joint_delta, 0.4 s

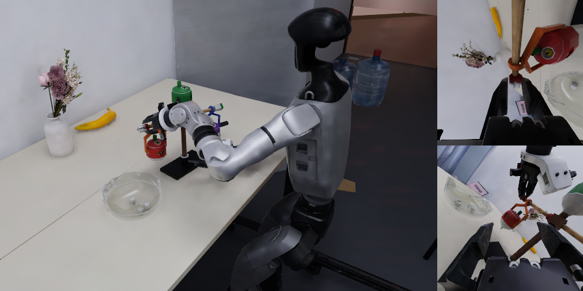R joints -42 -9 71 28 -12 -9 -42, 318 113 110, 72 65 25, 31 -62 72, 76. L joints -50 60 -35 -10 37 28 -48, 419 190 190, 87 -1 -49, -47 24 -85, 21. Camera -264 889 718, 46 -72 -52, -84 -54 0

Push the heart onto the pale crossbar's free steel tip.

R500500500500500500500501 L505504504508493482511511
